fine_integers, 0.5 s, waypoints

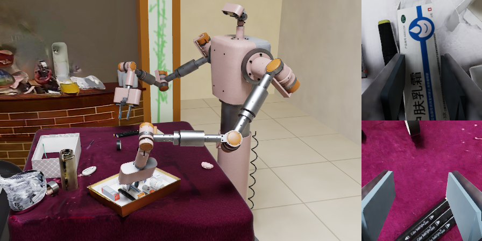R 544 -271 137, 29 39 -88, 82 -58 1, 40. L 643 322 42, 9 -52 -85, -98 -17 1, 27. Camera 945 1739 857, -32 -88 -34, -94 34 0
54401,-27084,13721,-25257,-13117,-6567,4024,64256,32245,4194,20834,-17444,5929,2650

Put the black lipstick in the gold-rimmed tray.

54408,-27069,13735,-25259,-13120,-6570,4030,64228,32285,3925,20863,-17436,5912,4344
